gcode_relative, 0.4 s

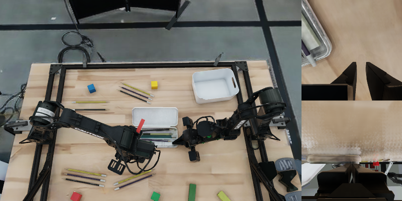R -35 -109 20, -8 87 -49, -100 -9 0, 0. L -81 100 53, 5 5 -100, -90 44 -2, 11. Camera -302 -3 1035, 42 0 -91, -2 -100 -1

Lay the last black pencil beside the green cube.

T1 G91 G1 X-0.6 Y0.0 Z-0.2
T2 G91 G1 X73.6 Y-49.6 Z-7.2 A0.6 B-1.6 C20.2 S10.9
